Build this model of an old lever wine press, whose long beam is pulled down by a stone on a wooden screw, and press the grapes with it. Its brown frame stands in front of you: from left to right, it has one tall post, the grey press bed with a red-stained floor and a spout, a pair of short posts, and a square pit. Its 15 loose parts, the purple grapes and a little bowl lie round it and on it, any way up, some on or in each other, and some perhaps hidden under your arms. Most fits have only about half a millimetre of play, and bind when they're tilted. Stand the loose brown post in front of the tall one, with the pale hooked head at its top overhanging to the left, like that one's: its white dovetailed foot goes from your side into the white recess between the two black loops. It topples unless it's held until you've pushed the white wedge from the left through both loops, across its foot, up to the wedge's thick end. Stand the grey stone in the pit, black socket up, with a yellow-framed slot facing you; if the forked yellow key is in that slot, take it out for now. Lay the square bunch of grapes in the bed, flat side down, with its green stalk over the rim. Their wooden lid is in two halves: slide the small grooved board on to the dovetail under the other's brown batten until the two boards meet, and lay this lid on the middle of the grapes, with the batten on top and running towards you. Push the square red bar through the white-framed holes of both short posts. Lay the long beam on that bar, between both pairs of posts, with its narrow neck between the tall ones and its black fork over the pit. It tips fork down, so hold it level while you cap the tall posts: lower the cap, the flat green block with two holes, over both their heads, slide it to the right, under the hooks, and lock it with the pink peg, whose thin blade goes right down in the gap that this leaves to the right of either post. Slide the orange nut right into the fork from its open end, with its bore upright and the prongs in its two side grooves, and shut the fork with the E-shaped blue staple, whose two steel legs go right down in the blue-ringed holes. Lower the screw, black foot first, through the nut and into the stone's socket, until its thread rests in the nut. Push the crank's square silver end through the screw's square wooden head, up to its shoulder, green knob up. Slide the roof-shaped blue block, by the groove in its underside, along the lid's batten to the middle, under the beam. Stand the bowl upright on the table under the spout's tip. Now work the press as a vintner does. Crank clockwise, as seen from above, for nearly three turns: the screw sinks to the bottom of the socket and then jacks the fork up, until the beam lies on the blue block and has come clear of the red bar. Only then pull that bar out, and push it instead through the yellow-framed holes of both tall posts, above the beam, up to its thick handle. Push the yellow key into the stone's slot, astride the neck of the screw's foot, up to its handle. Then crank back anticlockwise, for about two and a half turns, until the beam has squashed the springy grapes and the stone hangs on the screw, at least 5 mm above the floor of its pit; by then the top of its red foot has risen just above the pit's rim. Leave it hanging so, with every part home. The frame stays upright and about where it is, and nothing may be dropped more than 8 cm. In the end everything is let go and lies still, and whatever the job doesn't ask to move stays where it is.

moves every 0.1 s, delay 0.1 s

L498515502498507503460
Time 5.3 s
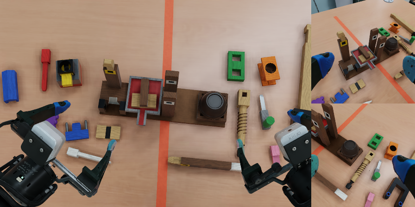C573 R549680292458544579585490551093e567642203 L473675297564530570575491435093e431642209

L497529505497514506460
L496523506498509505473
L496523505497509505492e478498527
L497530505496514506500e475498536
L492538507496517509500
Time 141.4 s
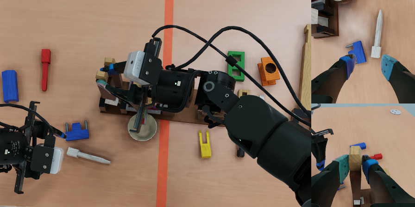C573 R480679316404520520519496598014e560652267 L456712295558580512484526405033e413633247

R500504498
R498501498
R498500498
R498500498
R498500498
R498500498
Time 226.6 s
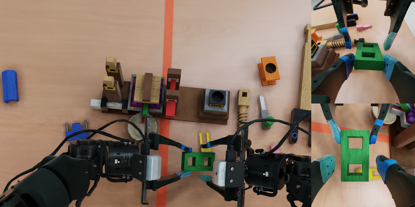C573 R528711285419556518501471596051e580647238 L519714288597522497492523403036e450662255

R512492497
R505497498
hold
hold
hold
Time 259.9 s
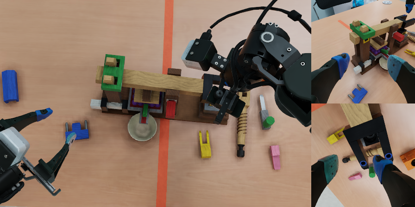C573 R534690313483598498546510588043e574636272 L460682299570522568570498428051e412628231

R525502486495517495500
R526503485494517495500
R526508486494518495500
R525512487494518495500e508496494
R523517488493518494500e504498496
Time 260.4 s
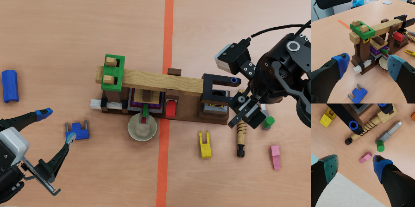C573 R547693305490599492574513566043e579635267 L460682299570522568570498428051e412628231

R524521489494518493500
R519522490494518494500
R517525487493518495500
R515525489493518495500
R515525489494518495500
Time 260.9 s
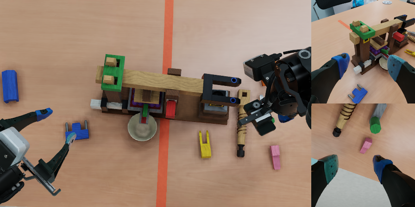C573 R557703301497599484592509538043e579637265 L460682299570522568570498428051e412628231

R514524490494517495500
R512522490494515496500
R507517494496512497500
R505514494498507498500
R502513495499504499500
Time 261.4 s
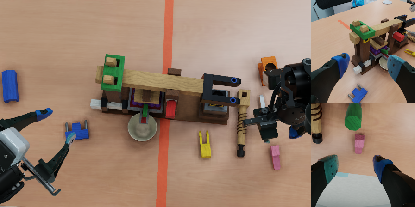C573 R562712298499597477598505517043e576640265 L460682299570522568570498428051e412628231

R501512494498503499500
R500510495
R500509496499502500500
R500508496
R500508496499502500500
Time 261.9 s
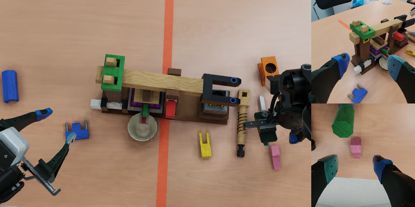C573 R564716297500597476599503512043e574642265 L460682299570522568570498428051e412628231

R500508496498502500500
R499506497
R499503497
R498502498
R498502498
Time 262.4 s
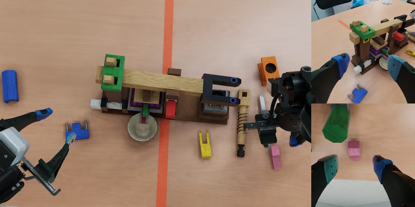C573 R564718296500597475600503509043e573643266 L460682299570522568570498428051e412628231

R498501498
R498501498
R498501499
hold
hold
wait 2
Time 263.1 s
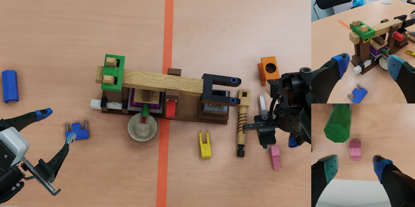C573 R564718296499597474599503510043e573644266 L460682299570522568570498428051e412628231

R501507498
R501515496
R501516494
R502514494
R502510496
R502507496
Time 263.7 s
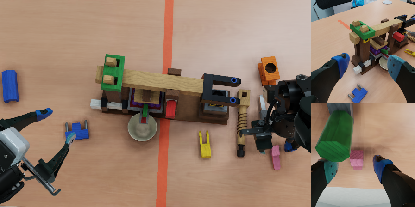C573 R563725294498597475599504509043e570646266 L460682299570522568570498428051e412628231

R502504498499500499460
R502502499499500499460
R498501498499500501471
R495501498500500501485
R495501498500500501485
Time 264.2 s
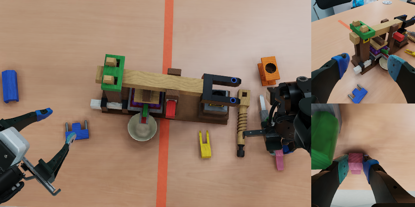C573 R565725294501597474600502509015e570646266 L460682299570522568570498428051e412628231

R496502498499500501485
R498496499
R496490501500500501490
R499483502e511496493
R505479503e514494492
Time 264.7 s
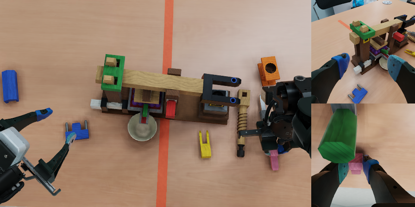C573 R563723294499596474599504510015e571646265 L460682299570522568570498428051e412628231

R503486503
R503494503
R504497502
R504497501
R504497501
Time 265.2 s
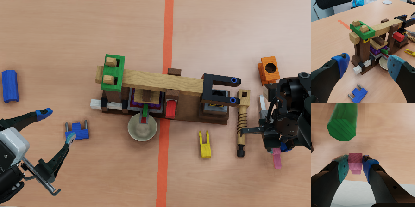C573 R563720294498597474599505510015e573645264 L460682299570522568570498428051e412628231

R505498502
R504499502
R501499501
hold
hold
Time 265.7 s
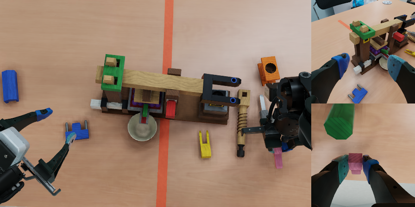C573 R563719294499597474600504509015e573644264 L460682299570522568570498428051e412628231

hold
hold
R491489503505496505490
R482479505509491509490
R476473506511488512490
R472473506511487513490
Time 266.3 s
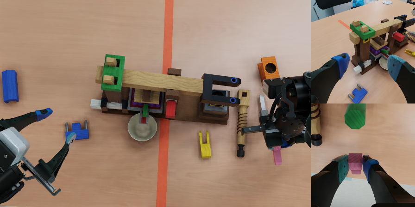C573 R560714296494598481598509516015e577642261 L460682299570522568570498428051e412628231

R473472506511488512490
R473472506511488512490
R474472506512487512490
R474472506511488512490
R474472505511488512490
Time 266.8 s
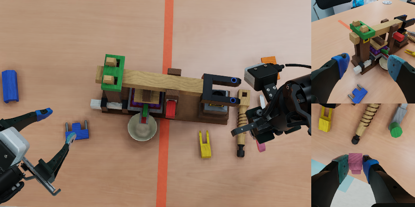C573 R548698299475597499588523541015e584637256 L460682299570522568570498428051e412628231

R474472507512488512490
R474472507511488512490
R473472507511488512490e500503495
R472472508512488512490e498506496
R470474507511488512490
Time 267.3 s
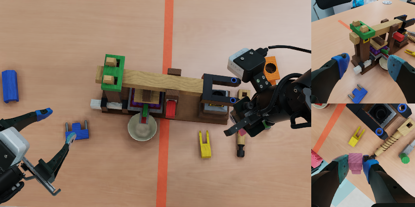C573 R538686303458590511575528560015e586635254 L460682299570522568570498428051e412628231

R468476505511487512490
R467476507511488513490
R466477508511488513490
R465479509512488513490
R465482510512488512490e486515508
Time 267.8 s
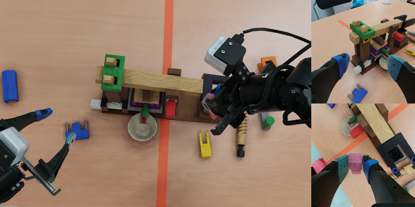C573 R524676306439577516555527579015e583638255 L460682299570522568570498428051e412628231

R466484510511489511490e484516509
R465489509510489512490
R464494508509488512490
R463496508509488512490
R463498508510488512490
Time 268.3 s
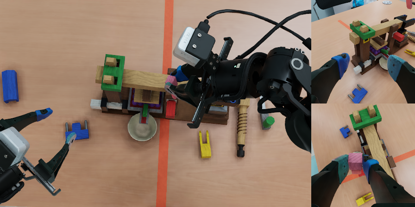C573 R507670312422560516533518593015e576644260 L460682299570522568570498428051e412628231

R463499508510488512490
R465501506508490511490
R477500504505493507490e490498514
R481501503504494505490e494493514
R483502504505494505490
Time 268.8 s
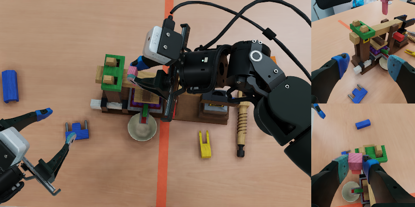C573 R493670316411544511516507599015e567648266 L460682299570522568570498428051e412628231

R482502502504494505490
R484502501503494504490
R489500501503496503490e497491512
R492503500502497502490e500491510
R495506500
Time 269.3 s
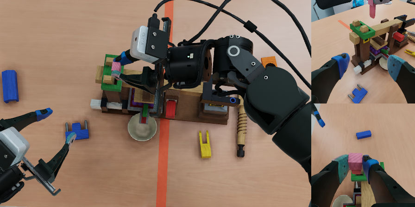C573 R486671318407537506507500600015e563646271 L460682299570522568570498428051e412628231

R496508500500499501490
R494506499
R494507498500498501490e498493509
R495505497e500490510
R498502499
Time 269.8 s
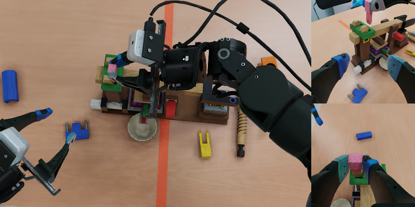C573 R484674318407536505506500600015e563645273 L460682299570522568570498428051e412628231

hold
hold
hold
R500503500
R500506500
R500507499
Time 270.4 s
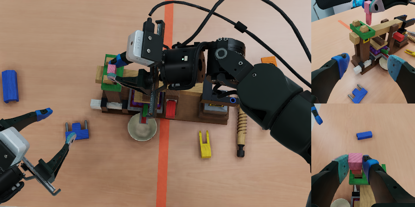C573 R485675318407536505506499600015e563643275 L460682299570522568570498428051e412628231

R498507498
R498508498498499501490
R498506498
R498504497
R498501496
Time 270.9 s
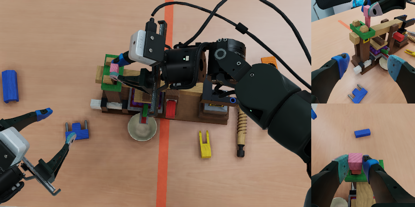C573 R485677320407536506507500600015e562644275 L460682299570522568570498428051e412628231

R498501496
R498501496
R498501496
R498501497
R498500498
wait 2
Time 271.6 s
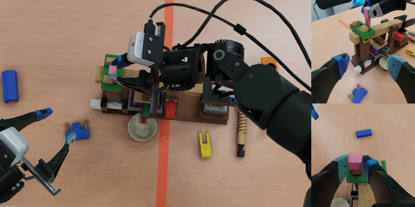C573 R485678319407536505506500600015e561644275 L460682299570522568570498428051e412628231

hold
hold
R500499499500500501490
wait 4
R500502501
R500505501
R500505500
R500505499
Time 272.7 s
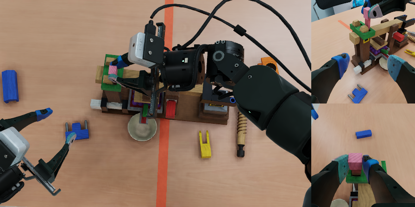C573 R485679319406535505506500600015e561644275 L460682299570522568570498428051e412628231

R499504499
R499505499
R500504499
R500503499
hold
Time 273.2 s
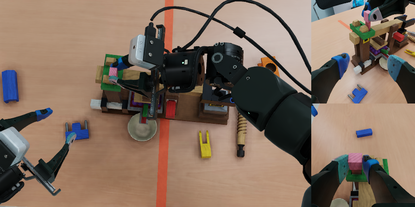C573 R485680319406535505505500600015e560645275 L460682299570522568570498428051e412628231

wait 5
R499502500
R500504500
R500504500
R500504500499500499490
R500503500
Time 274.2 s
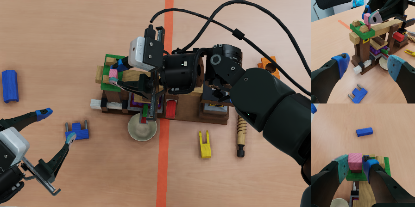C573 R484681319406535505506501600015e560645275 L460682299570522568570498428051e412628231

hold
hold
hold
R500500500500500500514
R500500500500500500512
R500500500500500500509
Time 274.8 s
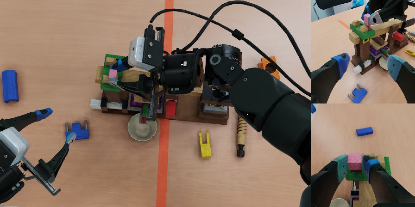C573 R484682319406535505506501600026e560645275 L460682299570522568570498428051e412628232

hold
hold
hold
R511494500 L499507502493496502528
R522488500501500501500 L498514504486492504528
R533490504500507500519 L500513503485492504516
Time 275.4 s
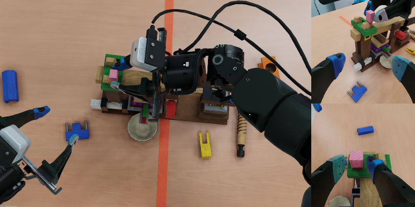C573 R488681318407536504505501600026e563645273 L459686300565530569574493433076e411627232

R536493507498514499519 L501511503487493503500
R530497504498513498511 L501508502490494503500
R529497504499512498500 L501508503491494503500
R532496506498514498500 L501508504489493503500
R532498506498513498500 L501507505491493502500
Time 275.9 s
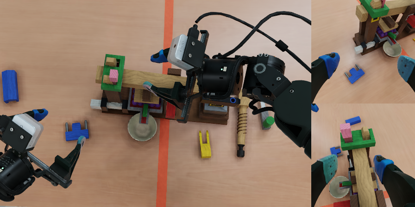C573 R505679319411540523527505596045e575642266 L458692299554550568582485445078e411627232

R531498505499513498500 L502506505491494502500
R533498506498514498500 L501510503488493502500
R531499506498513498500 L502508503490494502500
R531498507499513497500 L502508503491494502500
R534498506498514497500 L502510503489493502500
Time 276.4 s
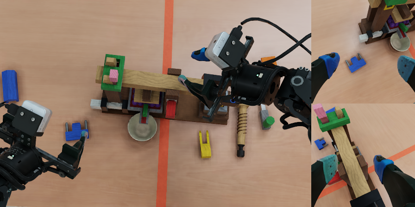C573 R518679321419544539546507588045e582638258 L458696300544563564588482457078e412630233

R532498506499513498500 L502508503490494502500
R531502506499513498500 L502507504490494502500
R533505506498515498500 L501510503488493503500
R530505506499513498500 L502508503491494502500
R528510506499513498500 L502508503491494502500
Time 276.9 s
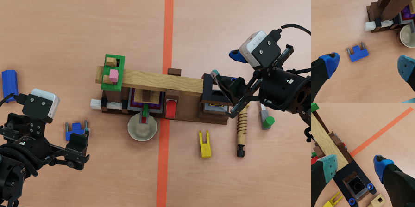C573 R536681322434550556567507574045e587634252 L458702301532578554594480472078e415636235

R529516507498514498500 L500511502489493502500
R530518506498514497500 L500510503490493502500
R529521505498515497500 L499510504489493503500
R527524505498515497500 L500511504488493503500
R521523503498513498500 L500509505490494503500
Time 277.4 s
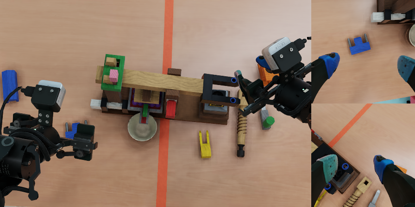C573 R548691324450555567583506556045e587635250 L457707300522589540597481488078e419643239

R520523504498513498500 L500509504490494503500
R522526505498515497500 L500511503489493504500
R521524504498513498500 L500509503490494503500e514515511
R520524505498513498500 L500509503490494503500e515515512
R524526508499516497500 L499511504488492503500
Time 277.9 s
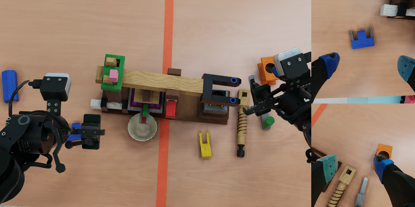C573 R557703325468560574593505536045e583641251 L457712300513596523599486501078e424649246

R520522507499514498500 L499509506490493503500
R514520509499510498500 L499509503491494503500
R510518514500507498500 L499508502491494503500
R507515515500506499500 L500508502492495502500e514508511
R507510514501505499500 L500506503493496502500e513508509
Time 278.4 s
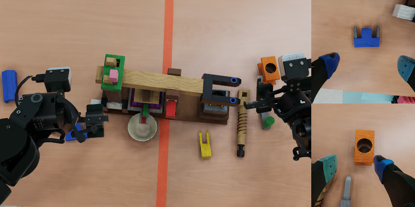C573 R562713328482562576598503521045e577646253 L456716301506599510599492513078e430653252

R505504508501503499500 L501503501496497501500
R502500505 L500505503498498501500
R501497504 L500508502498498501500
R500497503 L500508502498499501500
R500497503 L500507501498499500500
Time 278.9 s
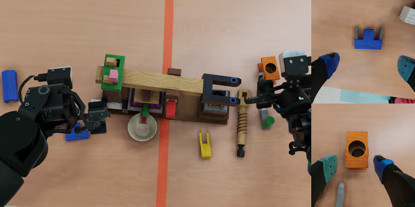C573 R564716330485563576598502518045e574648256 L456719301504600502598496519078e434655255

R500497503 L501507501498499500500
R500497503 L501508502498499501500
R500498501 L501507503
L501504502
L500501502e505503500
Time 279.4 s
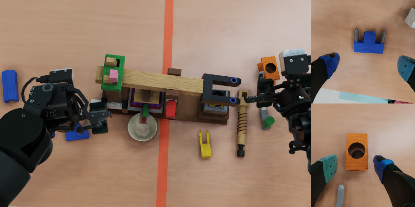C573 R564715331485562577598502518045e574648256 L456722300503600499598497520078e436656256

L501500502e505503499
hold
L501501498
hold
hold
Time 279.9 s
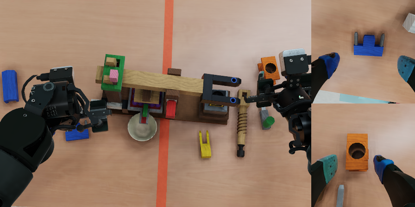C573 R563715331485562577598502518045e574648256 L456722302503600501598497520078e437656256

hold
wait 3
R499505507 L500508499
R498510513 L500516498500500499500
R497510514 L500518498
R498509512 L499516498
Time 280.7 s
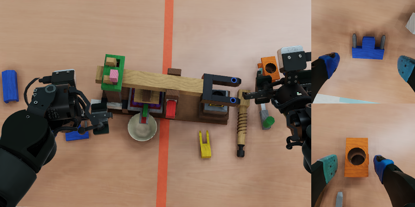C573 R563717334485562577598502518045e571650259 L456726301503600500598497519078e438657256

R500507508 L500510501
R499505506 L500506502
R500503503501500499460 L500502503501499499460
R499501501501500500460 L500501503501499499460
R498501500500500500469 L500500503501499500460
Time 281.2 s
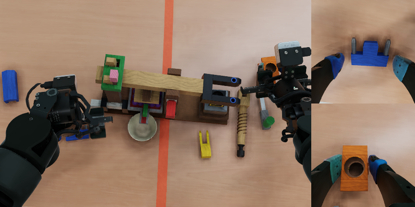C573 R563719337486561578598501517030e566651263 L456730300504600499598497520056e440658256

R498501500499500500470 L500500502501500500460
R498501500499500500470 L500500502501500500460
R498501500500500500470 L500500502501500500460
R499497499 L499496500
R498493498 L498492498500500501490
